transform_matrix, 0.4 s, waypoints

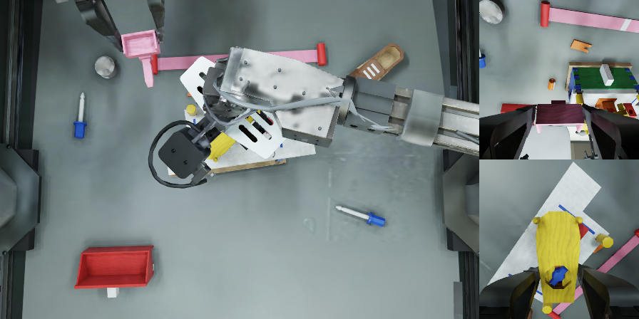R 126 7 140, -3 6 -100, 70 71 2, 42. L 235 142 187, -51 -14 -85, 20 -98 4, 47. Camera 24 -4 714, 7 0 -100, 0 -100 -1
right matrix: -0.714 0.699 -0.027 0.126 0.697 0.715 0.059 0.007 0.061 0.023 -0.998 0.140; gripper: 0.042
left matrix: 0.837 0.202 -0.508 0.235 0.150 -0.979 -0.141 0.142 -0.525 0.042 -0.850 0.187; gripper: 0.047

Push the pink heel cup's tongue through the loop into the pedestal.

right matrix: -0.736 0.676 -0.032 0.125 0.674 0.737 0.055 0.007 0.061 0.020 -0.998 0.140; gripper: 0.000
left matrix: 0.832 0.204 -0.516 0.234 0.150 -0.978 -0.145 0.142 -0.534 0.044 -0.844 0.187; gripper: 0.004
